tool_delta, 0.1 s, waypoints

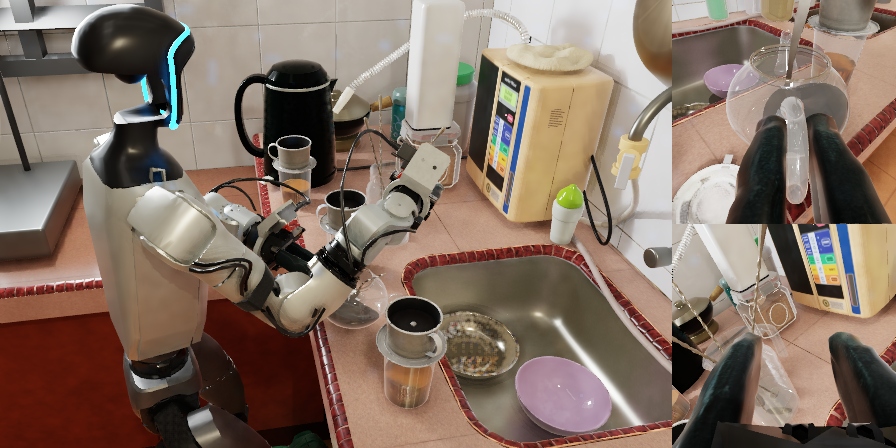R 144 433 831, 42 11 90, 82 38 -43, 36. L -30 545 736, 83 22 -51, -52 -2 -86, 9. Camera 738, 0 53 85, 100 0 0

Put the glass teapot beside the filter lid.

R500500500499501500499 L498498526502501502491
